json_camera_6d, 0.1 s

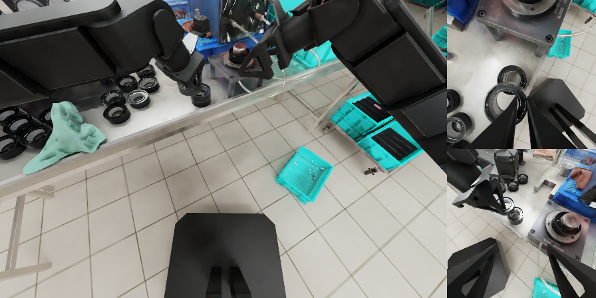R 63 -209 338, -68 5 73, 43 -78 45, 85. L -75 -175 386, 24 16 96, 80 53 -28, 16. Base. Camera 343, 2 -49 -87
{"right": {"position": [0.063, -0.209, 0.338], "rotation": [-0.594, -0.619, -0.514, 0.429, -0.784, 0.448], "gripper": 0.085}, "left": {"position": [-0.075, -0.175, 0.386], "rotation": [0.551, -0.835, 0.001, 0.800, 0.527, -0.285], "gripper": 0.016}, "base": [0.000, 0.000, 0.000]}

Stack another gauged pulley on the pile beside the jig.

{"right": {"position": [0.063, -0.209, 0.339], "rotation": [-0.594, -0.620, -0.512, 0.430, -0.783, 0.449], "gripper": 0.086}, "left": {"position": [-0.073, -0.168, 0.399], "rotation": [0.556, -0.831, 0.022, 0.799, 0.527, -0.290], "gripper": 0.001}, "base": [0.000, 0.000, 0.000]}
